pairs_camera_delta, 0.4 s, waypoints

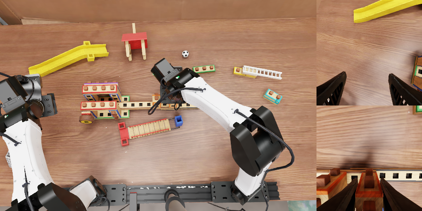R 57 -36 850, 0 7 100, 100 -4 0, 31. L -399 -10 752, -30 -18 94, 95 -16 27, 65. Camera 872, -1 -34 -94

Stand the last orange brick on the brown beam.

R: position x=+6 y=+16 z=+15 rotation rx=-3.0 ry=+1.0 rz=-0.4 grip=-31 | L: rotation rx=-0.1 ry=+0.0 rz=+0.0 grip=+1
